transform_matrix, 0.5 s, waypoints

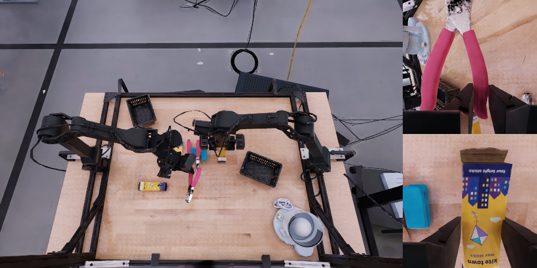R 62 -63 65, -1 -3 -100, 0 -100 3, 32. L -55 63 132, -34 -64 -69, 23 65 -72, 13. Camera -303 11 1034, 41 1 -91, 1 -100 -1
right matrix: 1.000 -0.001 -0.006 0.062 -0.001 -0.999 -0.033 -0.063 -0.006 0.033 -0.999 0.065; gripper: 0.032
left matrix: -0.913 0.231 -0.336 -0.055 0.402 0.650 -0.645 0.063 0.070 -0.724 -0.687 0.132; gripper: 0.013

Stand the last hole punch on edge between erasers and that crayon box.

right matrix: 1.000 -0.003 -0.009 0.061 -0.003 -0.999 -0.033 -0.053 -0.009 0.033 -0.999 0.025; gripper: 0.025
left matrix: -0.913 0.231 -0.336 -0.055 0.402 0.651 -0.644 0.063 0.070 -0.724 -0.687 0.132; gripper: 0.000
